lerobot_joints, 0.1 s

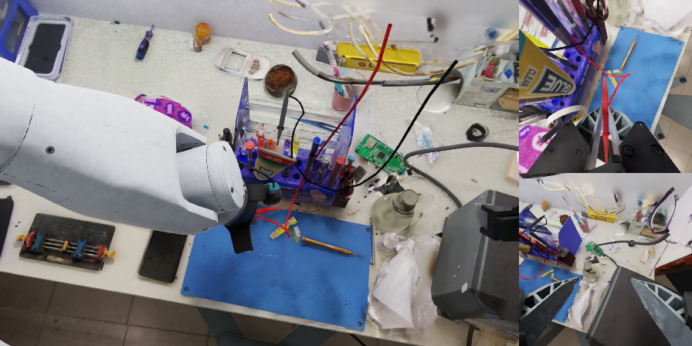R joints -31 20 34 -134 116 51 -20, 352 -305 264, 54 13 -83, 25 -97 1, 82. L joints 133 71 -119 -130 -117 22 10, 313 60 134, 22 -18 -96, -92 -37 -14, 9. Camera 121 2 790, 38 7 -92, 18 -98 0
{"right_j1.pos": -31.2, "right_j2.pos": 19.8, "right_j3.pos": 34.1, "right_j4.pos": -134.1, "right_j5.pos": 116.3, "right_j6.pos": 50.7, "right_j7.pos": -19.7, "right_grip.pos": 99, "left_j1.pos": 133.0, "left_j2.pos": 71.1, "left_j3.pos": -119.1, "left_j4.pos": -129.5, "left_j5.pos": -116.8, "left_j6.pos": 21.8, "left_j7.pos": 10.4, "left_grip.pos": 11}

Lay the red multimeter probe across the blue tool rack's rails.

{"right_j1.pos": -31.2, "right_j2.pos": 19.8, "right_j3.pos": 34.1, "right_j4.pos": -134.1, "right_j5.pos": 116.3, "right_j6.pos": 50.7, "right_j7.pos": -19.7, "right_grip.pos": 99, "left_j1.pos": 121.4, "left_j2.pos": 57.7, "left_j3.pos": -115.9, "left_j4.pos": -131.6, "left_j5.pos": -118.5, "left_j6.pos": 32.9, "left_j7.pos": 6.6, "left_grip.pos": 4}
